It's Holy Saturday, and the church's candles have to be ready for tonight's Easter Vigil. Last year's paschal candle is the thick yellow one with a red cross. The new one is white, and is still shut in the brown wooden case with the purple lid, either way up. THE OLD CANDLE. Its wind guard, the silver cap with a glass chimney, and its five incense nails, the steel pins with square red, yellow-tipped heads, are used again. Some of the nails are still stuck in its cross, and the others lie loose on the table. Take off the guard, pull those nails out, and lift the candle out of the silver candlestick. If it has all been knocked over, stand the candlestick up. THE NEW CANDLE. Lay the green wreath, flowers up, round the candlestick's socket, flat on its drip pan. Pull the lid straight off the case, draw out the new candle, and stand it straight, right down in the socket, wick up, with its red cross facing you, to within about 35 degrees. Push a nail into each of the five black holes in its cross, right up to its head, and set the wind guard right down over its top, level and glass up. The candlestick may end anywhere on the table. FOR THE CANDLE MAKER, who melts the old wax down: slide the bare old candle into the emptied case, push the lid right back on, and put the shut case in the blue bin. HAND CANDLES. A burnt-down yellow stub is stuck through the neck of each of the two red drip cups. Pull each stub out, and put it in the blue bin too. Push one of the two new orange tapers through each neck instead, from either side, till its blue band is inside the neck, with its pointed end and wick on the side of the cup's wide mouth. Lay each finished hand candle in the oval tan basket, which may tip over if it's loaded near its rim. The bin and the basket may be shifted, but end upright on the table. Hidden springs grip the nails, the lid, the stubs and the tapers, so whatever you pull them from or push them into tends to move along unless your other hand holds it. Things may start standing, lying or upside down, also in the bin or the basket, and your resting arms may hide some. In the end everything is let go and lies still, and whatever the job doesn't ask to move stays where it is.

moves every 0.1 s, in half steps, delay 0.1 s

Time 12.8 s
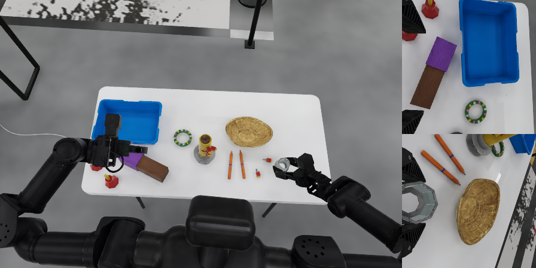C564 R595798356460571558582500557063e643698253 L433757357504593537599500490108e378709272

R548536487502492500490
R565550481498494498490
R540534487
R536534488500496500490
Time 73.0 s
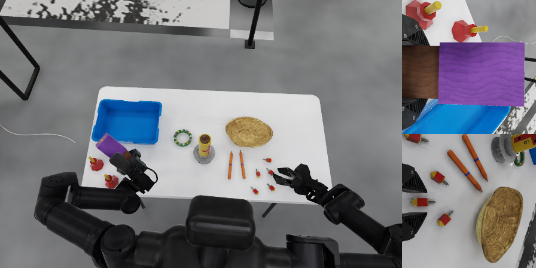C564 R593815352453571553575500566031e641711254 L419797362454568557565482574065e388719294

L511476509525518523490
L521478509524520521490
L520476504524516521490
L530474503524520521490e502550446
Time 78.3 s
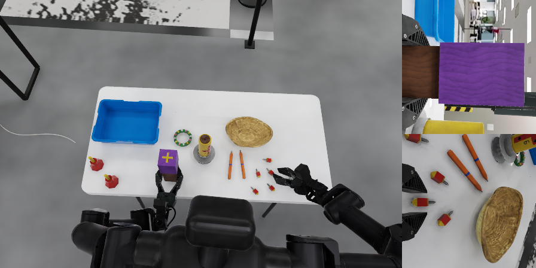C564 R593815352453571553575500566031e641710254 L469803356506499600600499494065e408755278

hold
R473490489500494502507 L500504500
R446480478502490502507 L500506500
R456486483502492502506 L500506498
R456488479502492502509 L500506498
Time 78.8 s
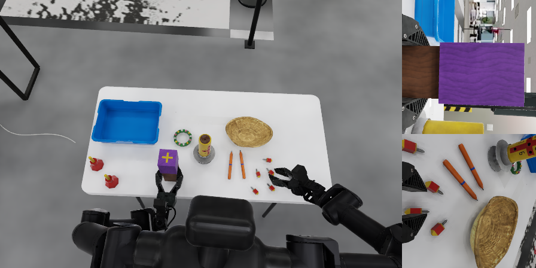C564 R587812350450570552572500569036e641709254 L469803356506498600600499494065e409755278

R444482475502488502508 L500506498
R429476472502486504506 L500506498
R456486483502492502500 L500506498
R455484485502492502514 L500506498
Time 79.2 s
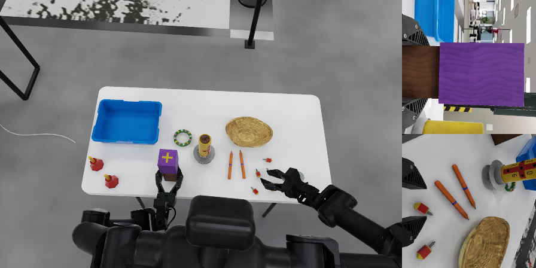C564 R576808345445568549567500574043e642708254 L469803356506498600600499494065e409755278

R446480480502490502514 L500506498
R430474478504488504511 L500506498
R455484487504492502505 L500506498
R453484488502490502508 L500506498
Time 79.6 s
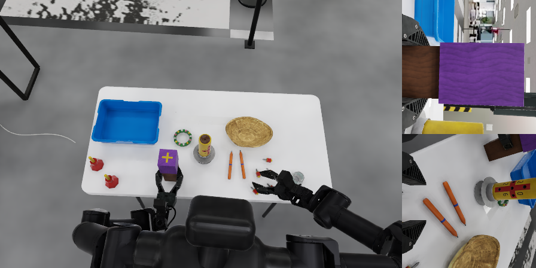C564 R566805341441566546562500579056e642708254 L469803356506498600600499494065e409756278

R441478487502488502507 L500506498
R423470485504486504506 L500506498
R449478492504492504500 L500506498
R450478496504492504514 L500506498
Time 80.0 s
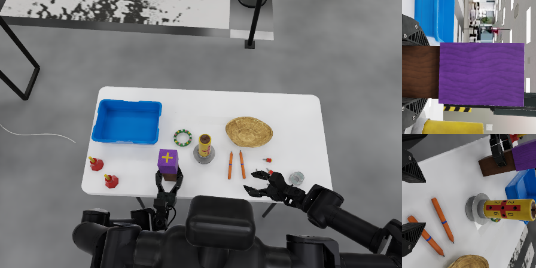C564 R554801338436565542555501583063e641710255 L469803356506498600600499494065e409756278

R440476495504488504513 L500506498
R424468493503486506510 L500506498
R450476498504492504505 L500506498
R447476502504490504508 L500506498
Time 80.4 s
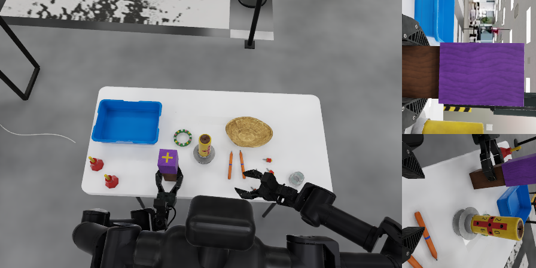C564 R543797336432562538549501587075e640714256 L469803356506498600600499494065e409756278

R439476503504488502508 L500506498
R423466503504486504506 L500506498
R447474504504490504500e485536506 L500506498
R449474508504490504514e483540508 L500506498
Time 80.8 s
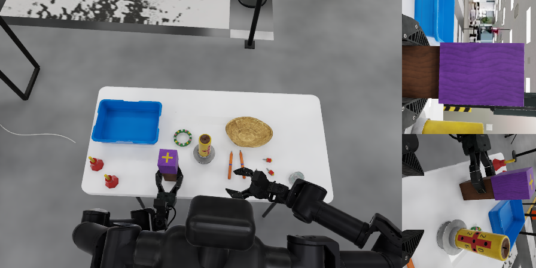C564 R532793337428561533542500591082e637721259 L469803356506498600600499494065e409756278

R439478507502488504513 L500506498
R424468509503486506511 L500506498
R448474510504492504505 L500506498
R448476510502490504500 L500506498
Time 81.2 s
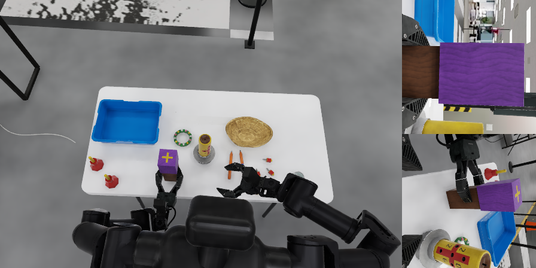C564 R521789338424559528535500594095e632728263 L469803356506498600600499494065e409756278

R438476513502488504500 L500506498
R429468520503488506500 L500506498
R452478515502492504500 L500506498
R454480517502490504500 L500506498
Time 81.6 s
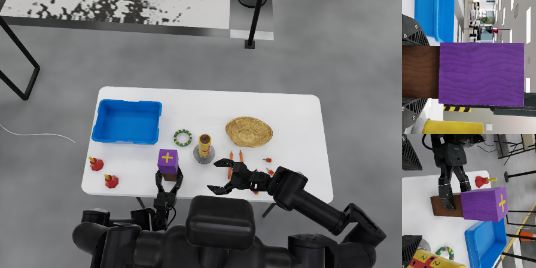C564 R510785340420556523528501596095e626735270 L469803356506498600600499494065e409756278

R443480520502488504500 L500506498
R431472524504488504500 L500506498
R452480519502492502500 L500506498
R451480520502490504500 L500506498
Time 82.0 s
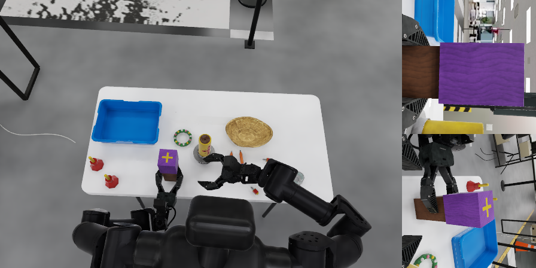C564 R499781343418554517520500598095e619739278 L469803356506498600600499494065e409756278

R445480524502488504500 L500506498
R432472528502488504500 L500506498
R456480519502492502500e460516532 L500506498
R458484517502492504500e461514528 L500506498
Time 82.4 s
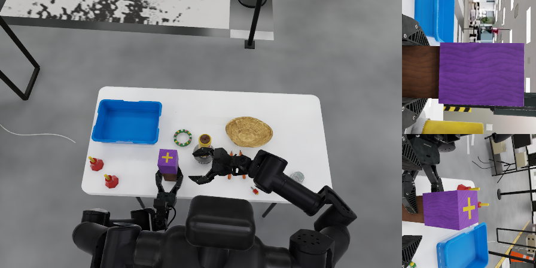C564 R488777347415552511512500599095e611742286 L469803356506498600600499494065e409756278

R456488519500492504500 L500506498
R454486519500492502500 L500506498
R464488516 L500506498
R473500511502498502500 L500506498
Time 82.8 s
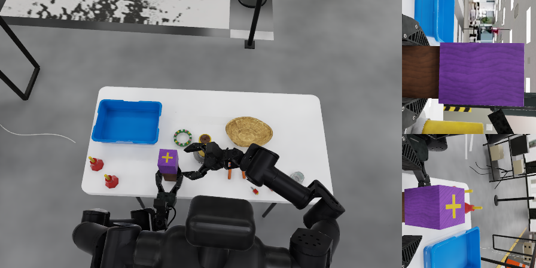C564 R481775350414551506508501600095e605743291 L469803356506498600600499494065e409756278

R475506505 L500506498
R480510500 L500506498
R482508500 L500506498
R484506502 L500506498
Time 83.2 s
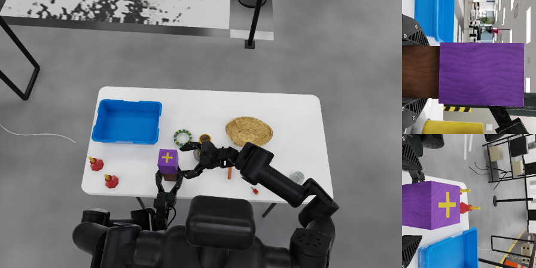C564 R477776351414550506507500600095e601744292 L469803356506498600600499494065e409756278

R484506502 L500506498
R484506502 L500506498
R486504502 L500506498
R492500501 L500506498
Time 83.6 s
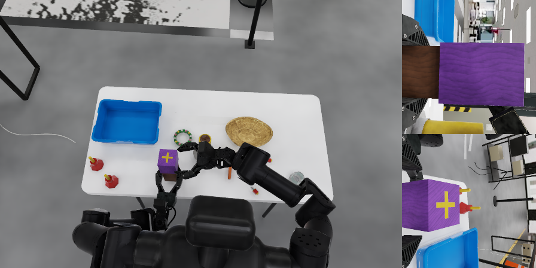C564 R474778351414550506507501600095e599745293 L469803356506498600600499494065e409756278

R496498504 L500506498
R498498504 L500506498
L500506498
L500506498
L500506498
L500506498
L500506498
L500506498
R488508503500498500500 L500506498
R475514505 L500506498
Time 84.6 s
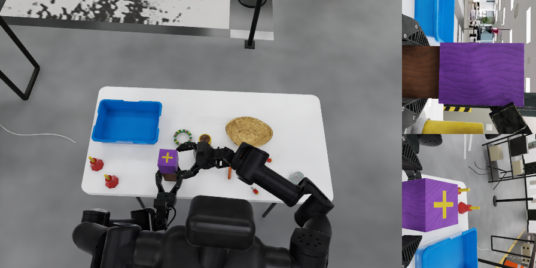C564 R473778352414550506507500600095e597745294 L469803356506498600600499494065e409756278

R471518503 L500506498
R476514501 L500506498
R482512502 L500506498
R488506501 L500506498
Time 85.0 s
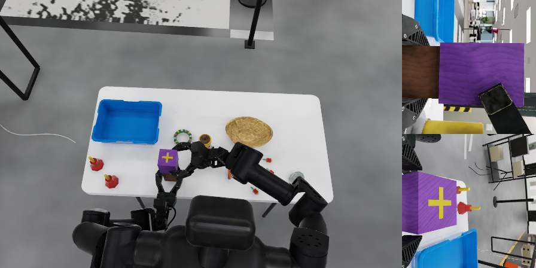C564 R468781352414550506507500600095e594746295 L469803356506498600600499494065e409756278

R490506501 L500506498
R490506501 L500506498
R488508501 L500506498
R488506501 L500506498
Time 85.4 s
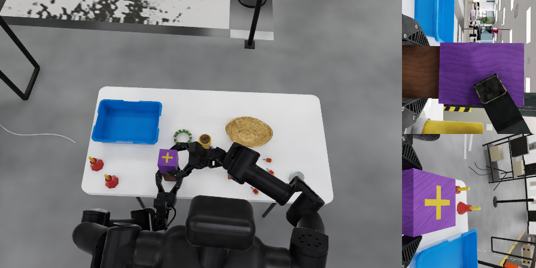C564 R466782352414550506507500600095e591747295 L469803356506498600600499494065e409756278

R488506501 L500506498
R492504499500500498464 L500506498
R496502500500500498464 L500506498
R500500500500500500469 L500506498
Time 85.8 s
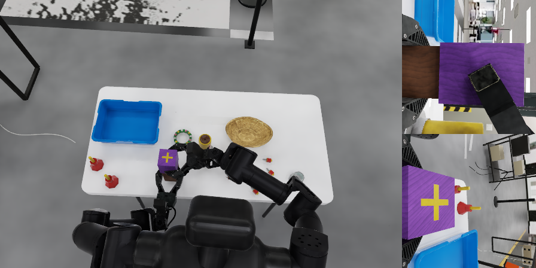C564 R464783352414551506507500600075e590747296 L469803356506498600600499494065e409756278

R500500498500500500485 L500506498
R500500498500500500487 L500506498
R500500500500500500487 L500506498
R500500500500500500487 L500506498
L500506498
L500506498
L500506498
L500506498
L500506498
L500506498
L500506498
L500506498
R498492500 L500506498
R496482500500498502490 L500506498
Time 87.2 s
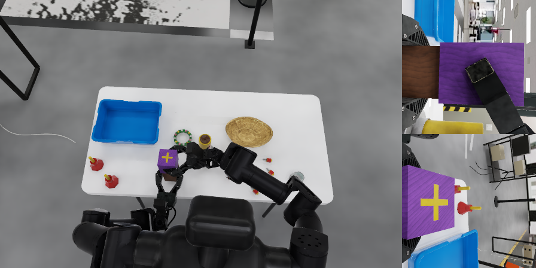C564 R464783352414551506507500600073e590747296 L470803356506498600600499494065e409756278

R496474500 L498506498
R496468500 L498506498
R496458500 L496506498
R494450499 L494506499
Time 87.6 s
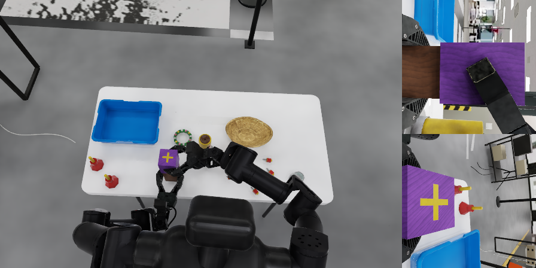C564 R465782352415552505507501600073e590746297 L471803356507498600600498493065e409756278

R492440501 L490508499
R494440501 L492506499
R494434501 L492506499
R500450502 L494504499
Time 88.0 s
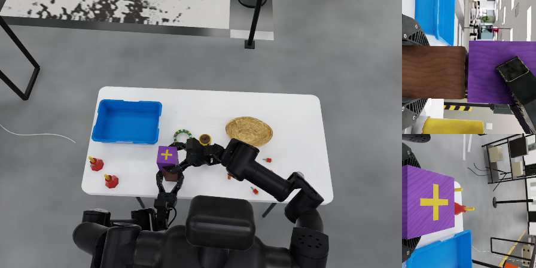C564 R464772352414550505506501600073e591744299 L470803356507498600600498493065e409756278

R500450504 L494504499
R498448504 L494504499
R498446504 L494504499
R498446502 L496504500
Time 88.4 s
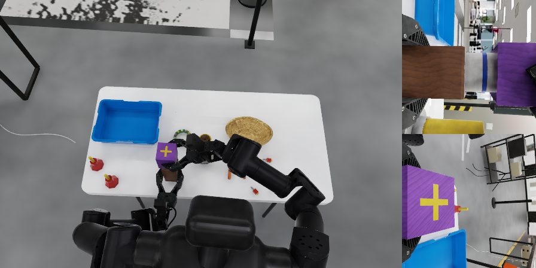C564 R465764352414551505506501600073e591742301 L470803356507498600600498493065e409756278

R508444501 L496504500
R514442500 L496504500
R543460497 L496504500
R563476493 L496504500
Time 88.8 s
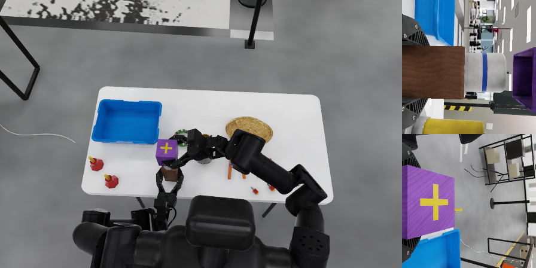C564 R468754351413550505506500600073e594739302 L470803356507498600600498493065e409756278

R572488490 L496504500
R568506488 L496504500
R568522490 L496504500
R568536488 L496504500
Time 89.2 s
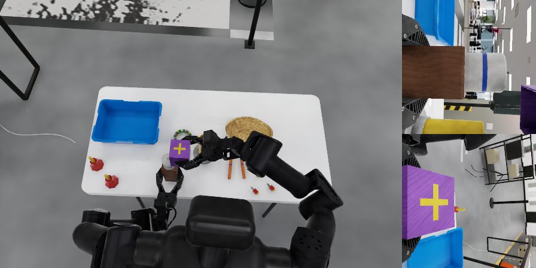C564 R482755349413550505506500600073e604738296 L470803356507498600600498493065e409756278

R541520493 L496504500
R533530494 L496504500
R537542492 L496504500
R550564490 L496504500
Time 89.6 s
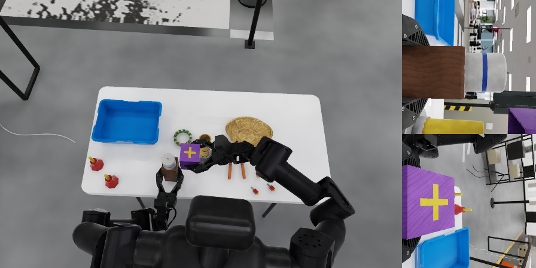C564 R490761348413549505506499600073e612738290 L470803356507498600600498493065e409756278

R531544492 L496504500
R527546493 L496504500
R529552493 L496504500
R539574490 L496504500
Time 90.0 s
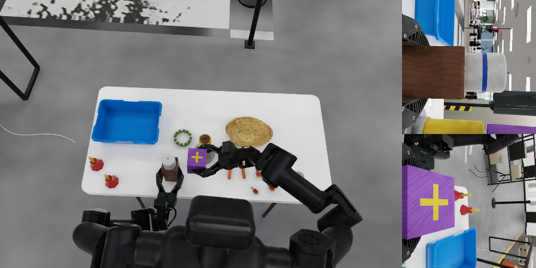C564 R497771347413550506506499600073e616739283 L470803356507498600600498493065e409756278

R525548491 L496504500
R523548493 L496504500
R527554495 L496504500
R535574492 L496504500
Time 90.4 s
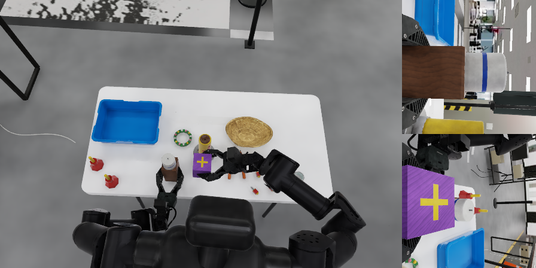C564 R502781346413550506506499600073e618740278 L470803356507498600600498493065e409756278

R523548493e499514478 L496504500
R521548492e496516479 L496504500
R523554497 L496504500
R531572494 L496504500
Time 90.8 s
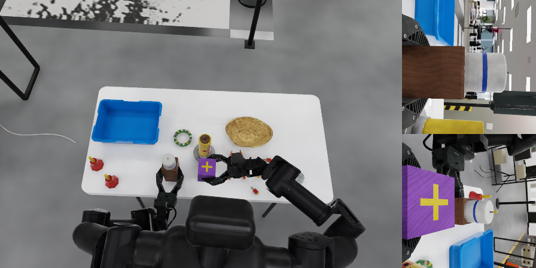C564 R507792345413550506506499600073e618742274 L470803356507498600600498493065e409756278

R517548492 L496504500
R515542494 L496504500
R515542496 L496504500
R519550494 L496504500
